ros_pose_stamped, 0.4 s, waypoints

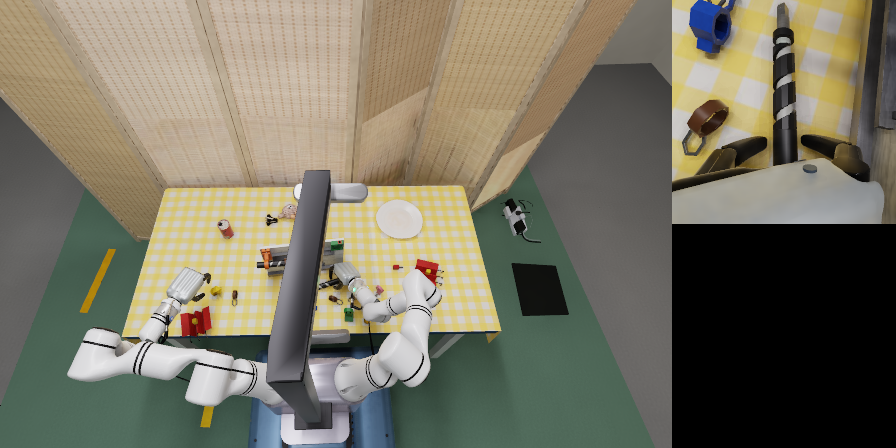R 406 -69 14, -13 49 -86, 96 28 1, 31, tips -7 73 133, -6 127 140, -14 89 85, -32 88 81, -51 93 79. L 330 374 193, 19 -32 -93, 87 -38 31, 33, tips 13 68 134, 16 123 141, 20 86 84, 37 87 77, 56 94 73. Camera -163 -44 1365, 53 -3 -85, -5 -100 1
right_pose: {position: {x: 0.4064, y: -0.0691, z: 0.0142}, orientation: {x: -0.578, y: -0.772, z: -0.164, w: 0.207}}
right_gripper: {position: 0.0310}
right_thumb: {thumb_x: -0.0072, thumb_y: 0.0734, thumb_z: 0.1333}
right_index: {index_x: -0.0055, index_y: 0.1266, index_z: 0.1401}
right_middle: {middle_x: -0.0138, middle_y: 0.0887, middle_z: 0.0853}
right_ring: {ring_x: -0.0319, ring_y: 0.0881, ring_z: 0.0811}
right_little: {little_x: -0.0510, little_y: 0.0932, little_z: 0.0785}
left_pose: {position: {x: 0.3299, y: 0.3736, z: 0.1934}, orientation: {x: 0.832, y: 0.521, z: -0.006, w: 0.190}}
left_gripper: {position: 0.0327}
left_thumb: {thumb_x: 0.0130, thumb_y: 0.0679, thumb_z: 0.1343}
left_index: {index_x: 0.0156, index_y: 0.1231, index_z: 0.1407}
left_middle: {middle_x: 0.0202, middle_y: 0.0865, middle_z: 0.0840}
left_ring: {ring_x: 0.0374, ring_y: 0.0875, ring_z: 0.0772}
left_little: {little_x: 0.0555, little_y: 0.0938, little_z: 0.0725}

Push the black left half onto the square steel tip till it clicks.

right_pose: {position: {x: 0.3991, y: -0.0667, z: 0.0532}, orientation: {x: -0.578, y: -0.772, z: -0.163, w: 0.207}}
right_gripper: {position: 0.0369}
right_thumb: {thumb_x: -0.0073, thumb_y: 0.0741, thumb_z: 0.1331}
right_index: {index_x: -0.0055, index_y: 0.1259, index_z: 0.1399}
right_middle: {middle_x: -0.0139, middle_y: 0.0887, middle_z: 0.0854}
left_pose: {position: {x: 0.3298, y: 0.3738, z: 0.1933}, orientation: {x: 0.832, y: 0.521, z: -0.007, w: 0.190}}
left_gripper: {position: 0.0375}
left_thumb: {thumb_x: 0.0130, thumb_y: 0.0694, thumb_z: 0.1340}
left_index: {index_x: 0.0156, index_y: 0.1218, index_z: 0.1402}
left_middle: {middle_x: 0.0202, middle_y: 0.0865, middle_z: 0.0839}
